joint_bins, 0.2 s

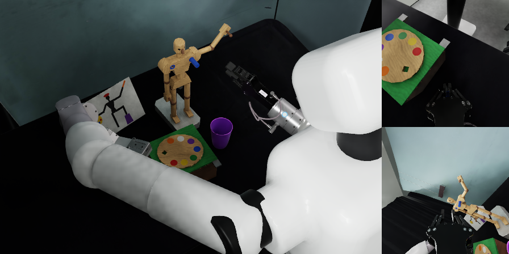R joints -3 30 -38 -117 90 -28 4, 442 -45 292, 89 39 26, 36 -21 -91, 24. L joints -85 24 131 -38 -36 -54 -72, 413 251 18, -39 -31 -86, -62 79 0, 10. Camera -246 435 1118, 55 -29 -79, -46 -89 1

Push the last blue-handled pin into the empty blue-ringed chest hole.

128 128 128 128 128 128 128 86 128 127 128 129 128 127 128 0
